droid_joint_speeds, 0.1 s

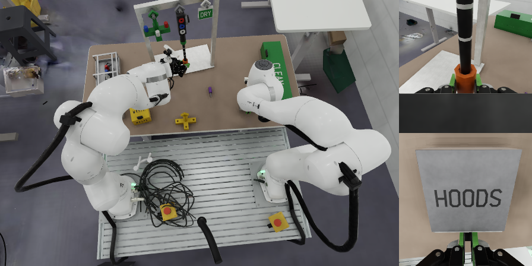R joints 8 -26 13 -158 10 126 23, 315 -288 38, -10 1 -99, -16 -99 0, 11. L joints -65 13 34 -122 -123 152 130, 582 17 119, 53 -72 -46, -81 -59 0, 28. Camera -182 3 1127, 34 -2 -94, -9 -100 -1

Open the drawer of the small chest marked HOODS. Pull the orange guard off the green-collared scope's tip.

[0.03, -0.09, 0.01, -0.04, 0.02, -0.04, 0.02, 1.00, 0.01, 0.00, -0.01, -0.01, -0.01, -0.01, 0.01, 1.00]
